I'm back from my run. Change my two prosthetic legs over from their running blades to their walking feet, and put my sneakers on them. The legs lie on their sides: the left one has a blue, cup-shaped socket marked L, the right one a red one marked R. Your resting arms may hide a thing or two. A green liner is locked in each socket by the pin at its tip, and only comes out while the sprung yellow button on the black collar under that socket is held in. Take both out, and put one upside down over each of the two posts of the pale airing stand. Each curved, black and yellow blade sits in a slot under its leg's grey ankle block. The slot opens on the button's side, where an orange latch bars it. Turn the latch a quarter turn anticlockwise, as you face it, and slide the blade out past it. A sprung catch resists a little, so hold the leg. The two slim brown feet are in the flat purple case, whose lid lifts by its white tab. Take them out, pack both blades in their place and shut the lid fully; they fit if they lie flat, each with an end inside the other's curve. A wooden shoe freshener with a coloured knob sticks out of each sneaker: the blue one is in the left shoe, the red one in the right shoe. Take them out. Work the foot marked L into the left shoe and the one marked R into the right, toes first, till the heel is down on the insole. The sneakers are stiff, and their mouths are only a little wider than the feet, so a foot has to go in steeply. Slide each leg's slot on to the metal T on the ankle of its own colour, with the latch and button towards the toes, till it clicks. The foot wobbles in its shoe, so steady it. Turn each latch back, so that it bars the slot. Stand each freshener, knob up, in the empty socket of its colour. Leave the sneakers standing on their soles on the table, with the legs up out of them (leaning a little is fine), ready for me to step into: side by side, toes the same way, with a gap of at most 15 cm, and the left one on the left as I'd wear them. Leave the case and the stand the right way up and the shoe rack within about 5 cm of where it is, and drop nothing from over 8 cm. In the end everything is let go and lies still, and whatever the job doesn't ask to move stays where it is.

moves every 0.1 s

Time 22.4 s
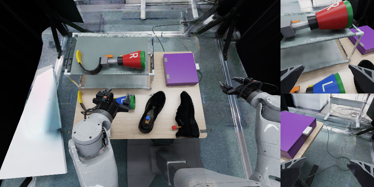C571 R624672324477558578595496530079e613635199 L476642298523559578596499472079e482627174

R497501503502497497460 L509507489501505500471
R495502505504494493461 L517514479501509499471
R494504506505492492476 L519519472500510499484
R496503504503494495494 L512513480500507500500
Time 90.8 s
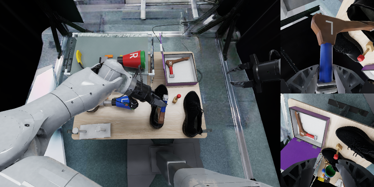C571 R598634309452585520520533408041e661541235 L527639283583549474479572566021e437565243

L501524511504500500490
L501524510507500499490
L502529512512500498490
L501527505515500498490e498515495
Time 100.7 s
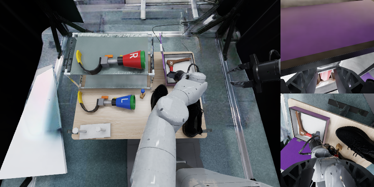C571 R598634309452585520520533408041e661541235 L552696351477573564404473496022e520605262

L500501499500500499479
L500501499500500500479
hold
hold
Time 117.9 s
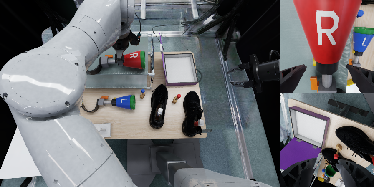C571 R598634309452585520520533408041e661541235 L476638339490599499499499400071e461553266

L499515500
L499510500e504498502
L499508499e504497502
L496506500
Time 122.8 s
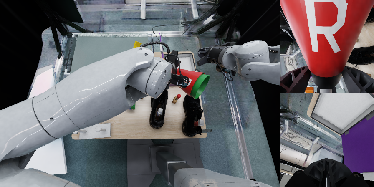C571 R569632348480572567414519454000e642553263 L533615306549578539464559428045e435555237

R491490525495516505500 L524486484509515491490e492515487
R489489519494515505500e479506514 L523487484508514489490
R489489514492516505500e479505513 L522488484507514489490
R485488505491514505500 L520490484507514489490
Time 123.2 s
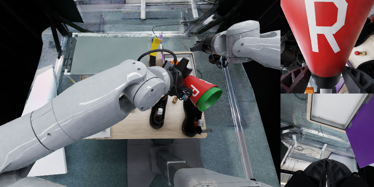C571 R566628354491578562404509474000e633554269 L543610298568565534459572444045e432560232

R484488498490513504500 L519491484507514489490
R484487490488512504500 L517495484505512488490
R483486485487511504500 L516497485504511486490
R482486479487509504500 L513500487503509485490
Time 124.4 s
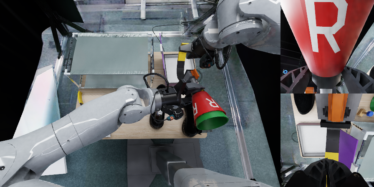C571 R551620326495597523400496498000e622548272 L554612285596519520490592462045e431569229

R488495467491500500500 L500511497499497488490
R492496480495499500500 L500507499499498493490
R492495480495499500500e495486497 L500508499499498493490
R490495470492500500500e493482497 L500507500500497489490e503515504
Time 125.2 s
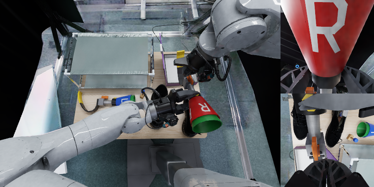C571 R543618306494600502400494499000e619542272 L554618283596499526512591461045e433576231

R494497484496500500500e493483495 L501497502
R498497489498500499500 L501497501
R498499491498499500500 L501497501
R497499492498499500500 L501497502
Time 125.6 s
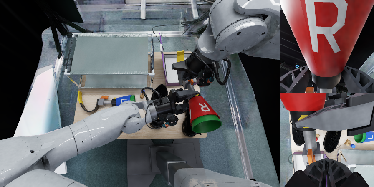C571 R542617301494600498400494499000e617538271 L554618283596499526512591461045e433577231

R497499493498500500500e494488496 L501497502
R498499493e493486495 L501497502
R501499496499500499500 L500497502
R499499495 L500497502
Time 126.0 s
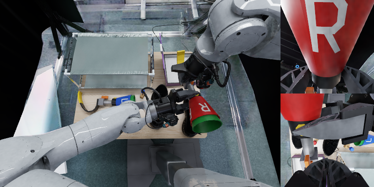C571 R541617298494600495400494500000e615535269 L554618283596499526512591461045e433577231

R499499496 L500497501
R499499496499500499500e495491497 L500497501
R499499498e495492497 L500497501
L500497501
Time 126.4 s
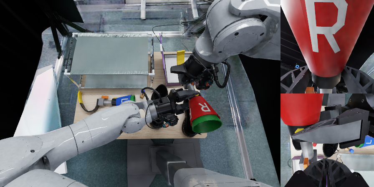C571 R540616297494600494400494500000e614533269 L554618283596499526512591461045e433577231

L500497501
L500497501
L500498501
hold
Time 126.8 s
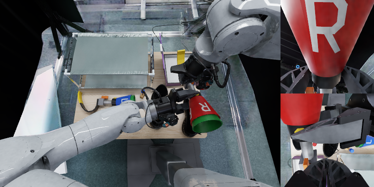C571 R541616297495600494400494500000e614533269 L554618284597498526512591461045e433577231

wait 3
R509500500
R517499500
R519498500
R516497499
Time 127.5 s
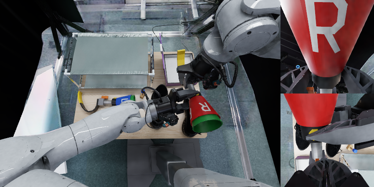C571 R546616297494600494400494500000e619532267 L554617284596498526512591461045e433577231

R515498501
R514499502
R514500505e507494494
R514501507e505494495
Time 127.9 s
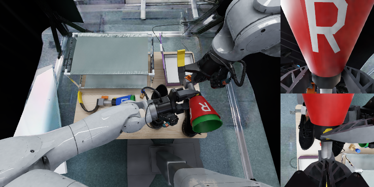C571 R551616298494600494400494499000e622531266 L554617284597498526512591461045e433577231

R512502509
R508503510
R505503510
R505504510
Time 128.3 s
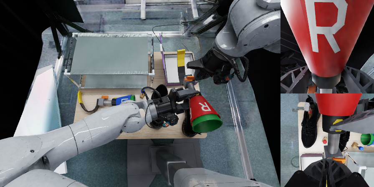C571 R554616301495600494400495499000e623532265 L554617284596498526512591461045e433577231

R504503506
R502502502
R506498498498503503500
R512494496496507506500
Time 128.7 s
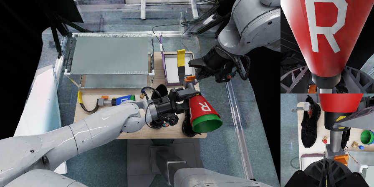C571 R556616302492599492400492502000e626532265 L554617284596498526512591461045e433577231

R517494500495512509500
R518496506495514511500e529505488
R513503506494515511524
R507508503493515511524
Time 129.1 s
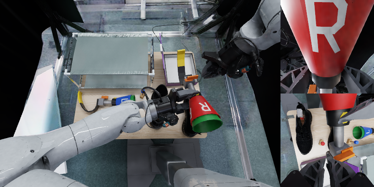C571 R561615303474596488405477522015e636535260 L554617284596498526512591461045e433577231

R503512501493515511516
R502514501493515511500
R501515499493515511500
R501515499493515511500
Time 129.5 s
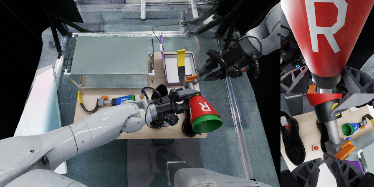C571 R561620304456589487417465544023e643542258 L554617284596498526512591461045e433577231

R501515499493515511500
R501515500492515511500e518524492
R501515499492514511500e518524492
R500515499493515511500
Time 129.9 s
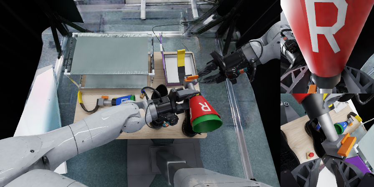C571 R560625304439579490435458564023e650550255 L554617284596498526512591461045e433577231

R500515499493515511500
R501515499492514511500
R502516499492514510500
R501516499493515510500
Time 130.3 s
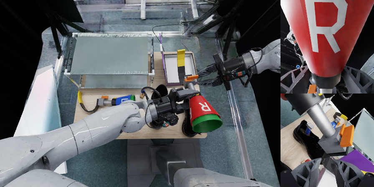C571 R560630305426567498458456579023e655556251 L554617284596498526512591461045e433577231

R501514498493514510500
R502513498494511508500
R501511499495509506500
R500507498497505504500e505511495
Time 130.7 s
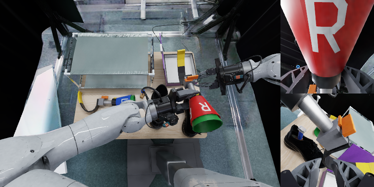C571 R560634305419559505475458587023e658561248 L554617284596498526512591461045e433577231

R501506498497505504500e505510494
R501506499497506505500
R501508499496507505500
R500508499496507505500
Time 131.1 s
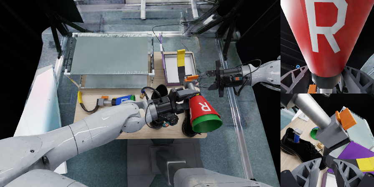C571 R560636306416553510486460591023e660564246 L554617284596498526512591461045e433577231

R500506498498504503500
R501503497
hold
hold
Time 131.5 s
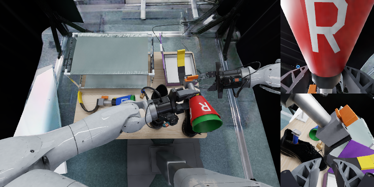C571 R560637305415552511488461591023e660565245 L554617284596498526512591461045e433577231

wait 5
R494505501
R489509501499500500500
R488510500
R492507501499499500500
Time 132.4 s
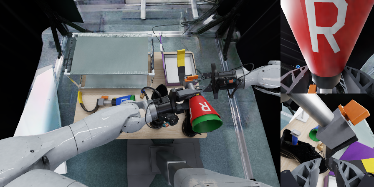C571 R557640305415551511488462592023e658566248 L554617284596498526512591461045e433577231

R494505501
R494504502
R493503502
R493503502
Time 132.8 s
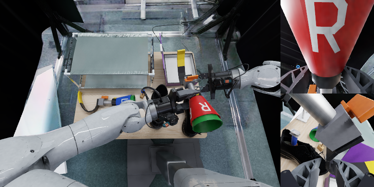C571 R554642305415551510487462592023e656566250 L554617284596498526512591461045e433577231

R494503501
R494503501
R496502502
R498501502500500500476
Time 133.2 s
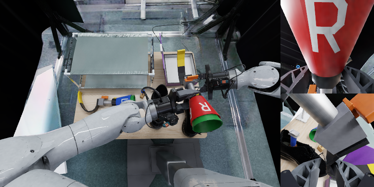C571 R552643305415551510487462592017e655567252 L554617284596498526512591461045e433577231

R500500502500501500476
R499500501500501500490
R499500500500500500494
R499499500500500500494
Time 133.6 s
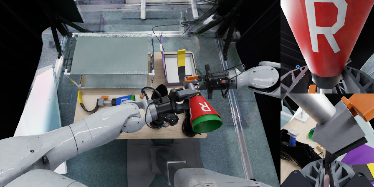C571 R552643306415551510488462592006e655567252 L554617284597498526512591461045e433577231

R500499500500500500494
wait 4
R498497502498500501494
R497493503496501502494
R497491505498501502494
R496489505
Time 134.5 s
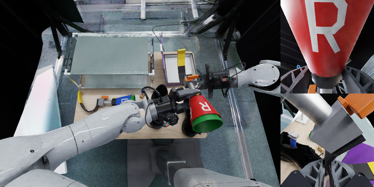C571 R553642306414551509489466593006e655567252 L554617284596497526513591462045e433576231

R495488506501501502494 L500502500
R495486506501501503494 L500503499
R494482508501501503494 L500503499
R493478509 L500504498
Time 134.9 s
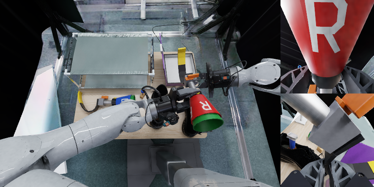C571 R552640307415551509490467594006e655566252 L554616285596497527514592462045e433576232

R493475510502500503494 L500506498
R493474510502500502494 L500507497
R497487506 L500502498
R498495503
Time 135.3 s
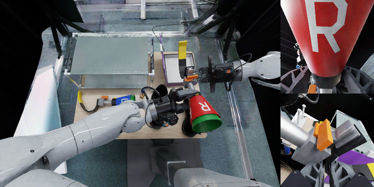C571 R551633310414549510491465593006e655564252 L554617284596498526512591461045e433577231

hold
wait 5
R506513507505497496494
R511526514510493491494
R508520509507496493494
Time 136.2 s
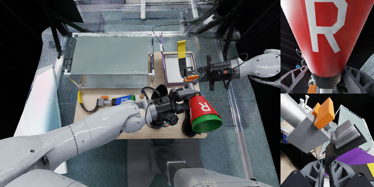C571 R553638314417554510484458589006e653565255 L554617284596498526512591461045e433577231

R508520508506496493494
R513527512509493490494
R509520509506495493494
R510519509505496493494e495506505
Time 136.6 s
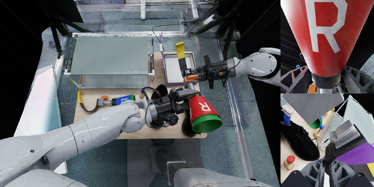C571 R557646318423563511472451583006e650565258 L554617284596498526512591461045e433577231

R516524514507494489494e492507507
R512519511504496492494
R512517512503496491494
R518522516504495487494
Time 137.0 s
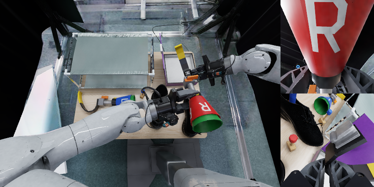C571 R563654324432573510459451577006e646566261 L554617284596498526512591461045e433577231

R515517513504496490494
R516516514503495489494
R520520518503494486494
R514513514503496490494
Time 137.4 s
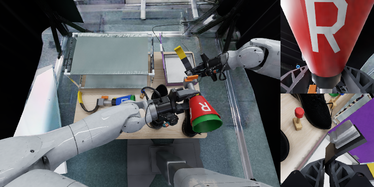C571 R570661330445583510446455571006e640566265 L554617284596498526512591461045e433577231

R514513514502496489494
R520518518503494485494
R519518521504493483494
R518518520504494483494
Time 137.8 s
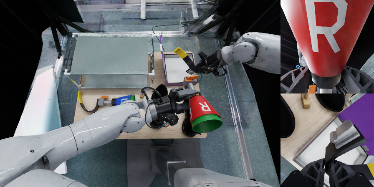C571 R578667338463592511432465564006e632567270 L554617284596498526512591461045e433577231

R513517519505494483494e477509510
R513517518505493483494e478510509
R507516516506494485494
R507516516507494484494
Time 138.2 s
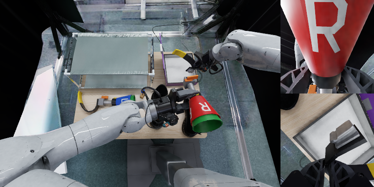C571 R582673346485597517420478555006e623569274 L554617284596498526512591461045e433577231

R504516514508494484494
R502514513508495485494
R500509505504497491494
R500508504505497492494
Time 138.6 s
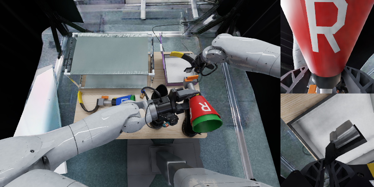C571 R583677351501596527414487549006e615571276 L554617284596498526512591461045e433577231

R502509508507497490494
R498511505505496491494
R500507502502498495494
R502505502502499495494
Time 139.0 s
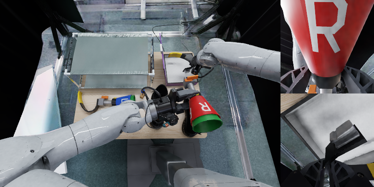C571 R582679354509594533411493545006e610573277 L554617284596498526512591461045e433577231

R502505504504499494494
R499507503504498494494
R501507503503498494494
R501506503503498494494
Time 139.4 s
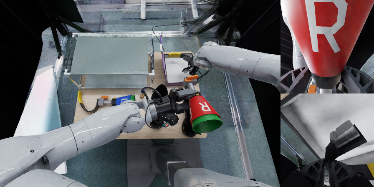C571 R582681356515591539409497542006e606575277 L554617284596498526512591461045e433577231

R501505502503498495494
R502504500
R503502499
R502501499
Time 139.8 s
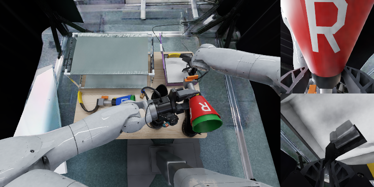C571 R582681356517590541409499541006e604576277 L554617284596498526512591461045e433577231

R502501499
R502501500
R502501500
R502501499
R502501499
R502501499
R503501500
R503501500
R502501499
R502501499
R502501499
R503501500
R503501500
R501509502499501500494
R499517504
R498515502
R500514499
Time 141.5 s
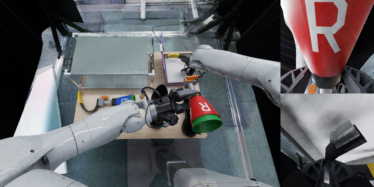C571 R581686358517590540409499542006e601581276 L554617284596498526512591461045e433577231

R502513499
R501514498
R501509498
R502508498
